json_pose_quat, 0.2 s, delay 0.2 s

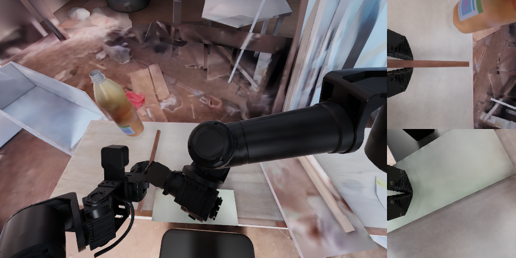R 233 24 33, 6 -7 -100, 90 -43 9, 0. L 345 218 60, 70 -2 -71, -3 -100 0, 13. Camera 170 24 560, 55 8 -83, 7 -100 -6
{"right": {"position": [0.233, 0.024, 0.033], "rotation": [0.048, 0.844, 0.534, 0.007], "gripper": 0.000}, "left": {"position": [0.345, 0.218, 0.060], "rotation": [0.004, 0.924, -0.013, 0.381], "gripper": 0.013}}

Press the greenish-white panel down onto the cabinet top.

{"right": {"position": [0.232, 0.022, 0.044], "rotation": [0.059, 0.845, 0.532, 0.004]}, "left": {"gripper": 0.000}}
